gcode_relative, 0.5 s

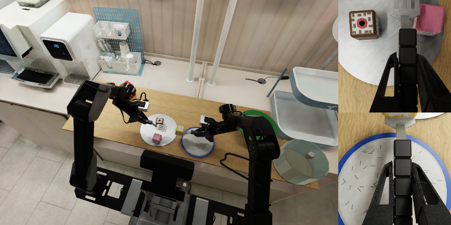R 360 -65 113, -6 77 -64, 100 9 1, 16. L 340 199 150, 4 -60 -80, -100 -6 0, 16. Camera -95 -41 904, 56 15 -82, 26 -97 0

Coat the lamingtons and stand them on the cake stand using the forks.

T1 G91 G1 X-11.1 Y-78.1 Z-15.6 A-1.5 B0.4 C-2.9 S0.0
T2 G91 G1 X-0.9 Y-72.3 Z-15.4 A-0.3 B-0.1 C-2.4 S0.0
